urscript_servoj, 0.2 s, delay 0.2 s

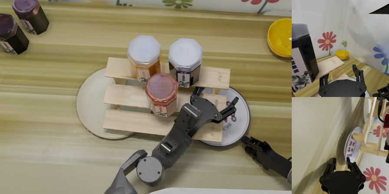R joints -37 30 3 -107 -78 -35 12, 289 -194 33, 56 56 -62, 44 43 79, 32. L joints 6 12 45 -89 -11 -17 4, 395 -102 147, 78 -63 4, -63 -77 11, 72. Camera 119 65 894, 32 2 -95, 5 -100 0
servoj([-0.6392, 0.5178, 0.0544, -1.8600, -1.3630, -0.6071, 0.2008]) # right
rq_move(141) # right
servoj([0.1043, 0.2115, 0.7937, -1.5522, -0.1927, -0.2924, 0.0727]) # left
rq_move(0) # left

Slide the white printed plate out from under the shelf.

servoj([-0.6363, 0.5178, 0.0535, -1.8579, -1.3642, -0.6071, 0.1987]) # right
rq_move(145) # right
servoj([0.1017, 0.2121, 0.7885, -1.5608, -0.1938, -0.3010, 0.0694]) # left
